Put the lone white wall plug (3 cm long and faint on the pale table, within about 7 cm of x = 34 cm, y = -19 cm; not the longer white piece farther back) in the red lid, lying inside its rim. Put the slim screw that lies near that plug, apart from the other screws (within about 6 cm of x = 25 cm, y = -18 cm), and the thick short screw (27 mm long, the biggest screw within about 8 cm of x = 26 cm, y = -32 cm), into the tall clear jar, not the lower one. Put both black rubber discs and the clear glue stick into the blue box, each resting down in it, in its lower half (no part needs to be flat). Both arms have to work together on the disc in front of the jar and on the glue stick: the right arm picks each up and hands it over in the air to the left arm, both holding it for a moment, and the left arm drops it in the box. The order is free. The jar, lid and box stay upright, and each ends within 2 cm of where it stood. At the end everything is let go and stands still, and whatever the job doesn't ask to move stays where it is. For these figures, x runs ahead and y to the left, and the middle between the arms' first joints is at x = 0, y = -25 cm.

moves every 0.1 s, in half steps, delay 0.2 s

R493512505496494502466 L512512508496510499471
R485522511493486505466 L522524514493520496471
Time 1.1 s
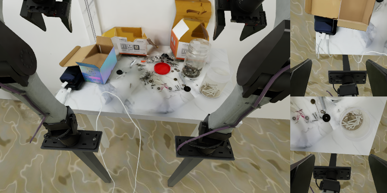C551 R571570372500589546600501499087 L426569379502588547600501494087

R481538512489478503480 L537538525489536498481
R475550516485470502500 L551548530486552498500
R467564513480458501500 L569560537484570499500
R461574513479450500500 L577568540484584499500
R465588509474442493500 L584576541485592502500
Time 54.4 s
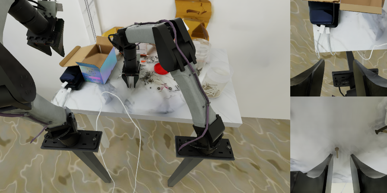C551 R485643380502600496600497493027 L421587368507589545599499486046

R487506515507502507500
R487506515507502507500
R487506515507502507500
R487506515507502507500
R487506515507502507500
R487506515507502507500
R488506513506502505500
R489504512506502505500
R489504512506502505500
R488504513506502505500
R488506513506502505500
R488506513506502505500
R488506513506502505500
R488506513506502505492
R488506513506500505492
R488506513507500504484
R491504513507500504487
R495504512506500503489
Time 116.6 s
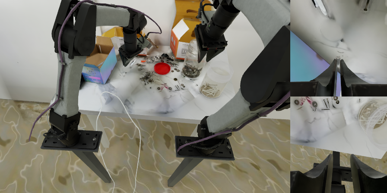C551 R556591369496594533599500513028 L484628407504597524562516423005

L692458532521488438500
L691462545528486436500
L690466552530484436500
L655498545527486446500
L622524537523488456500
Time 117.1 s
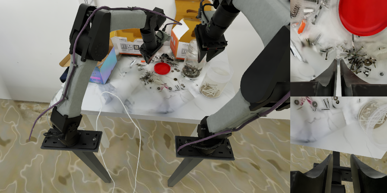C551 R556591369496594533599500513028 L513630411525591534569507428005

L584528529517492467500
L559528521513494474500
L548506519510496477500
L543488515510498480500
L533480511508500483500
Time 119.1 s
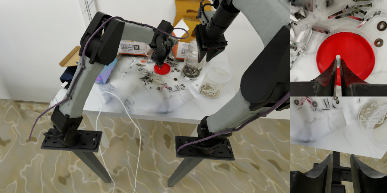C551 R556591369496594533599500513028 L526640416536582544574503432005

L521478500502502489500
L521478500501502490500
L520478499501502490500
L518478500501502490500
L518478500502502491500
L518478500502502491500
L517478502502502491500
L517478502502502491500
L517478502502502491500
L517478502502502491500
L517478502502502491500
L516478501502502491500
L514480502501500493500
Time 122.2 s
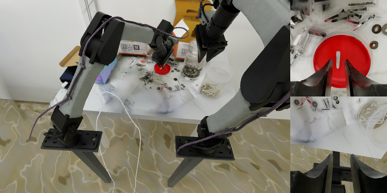C551 R556591369496594533599500513028 L527639416539581543573500432020

L506484503
L505432507508500494500
L506382511514500491500
L484362499511496494500
L458352484504492498500
L412366454497488506500
L374392430492482512500
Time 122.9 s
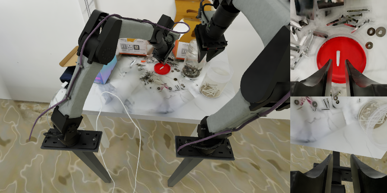C551 R556591369496594533599500513028 L528628416542578546574500433020

L345416412484480518500
L331430407481478521500
L334440410481478521500
L339448404481480521500
L356460409483484519500
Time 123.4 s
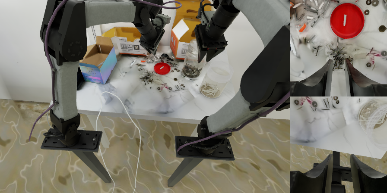C551 R556591369496594533599500513028 L507607402537581545579499438020

L371470416484488518500
L396482431485490516500
L413492441487492515500
L434498454488496513500
L444502463489496512500
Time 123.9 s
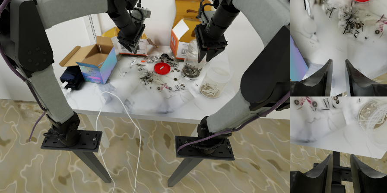C551 R556591369496594533599500513028 L489598390531584544583499444020

L463518478488498513500
L478536488487500515500
L480534490488500513500
L480532490488500513500
L480528490489500512500
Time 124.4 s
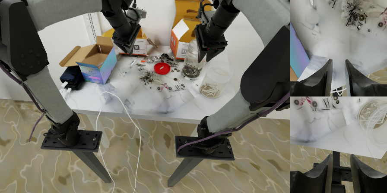C551 R556591369496594533599500513028 L486598388529586542584499446020

L480526490489500512500
L480526490489500512500
L480526490489500512500
L478524488489500512500
L478522488491500510500
L481520488491500510500
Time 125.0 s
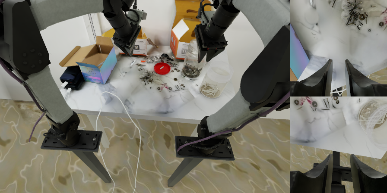C551 R556591369496594533599500513028 L486599388528587541584499446020

L480518490493500510500
L480518490493500510500
L481518491493500510500
L481516491493500510500
L481516491493500510500
L481516491493500510500
L481516491493500510500
L481516491493500510500
L484514491493500507500
L487512494495500506500
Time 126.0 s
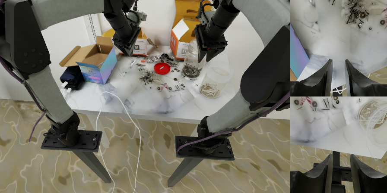C551 R556591369496594533599500513028 L485601387527588540584499445020

L489508498
L492506500
L492504500
L493504499
L494504500
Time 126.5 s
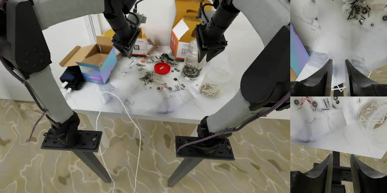C551 R556591369496594533599500513028 L484602387526589538583499445020

L494504500
L494504500
L494504500
L494504500
L494502500
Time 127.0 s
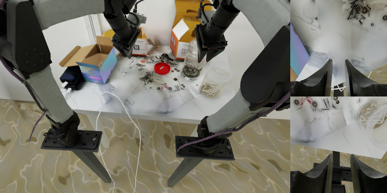C551 R556591369496594533599500513028 L484602386526589538583499445020

L494502500
L496502502
L496502502
L496502502
L496502502
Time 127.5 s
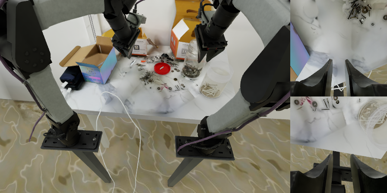C551 R556591369496594533599500513028 L484602386526589537583499445020

hold
hold
hold
hold
hold
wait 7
done
